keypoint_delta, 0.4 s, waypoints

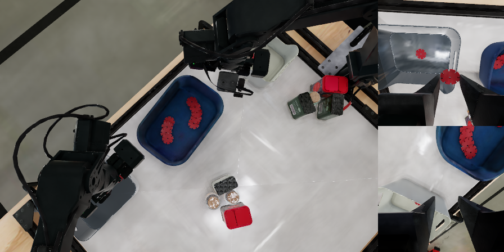R 87 632 248, -1 99 11, -99 -2 13, 36. L -180 640 -30, 1 100 -3, 68 1 73, 30. Camera 755, -1 99 15, 100 1 0

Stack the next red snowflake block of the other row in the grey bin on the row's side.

R428539436496496533497499499 L447527459492499494506500512
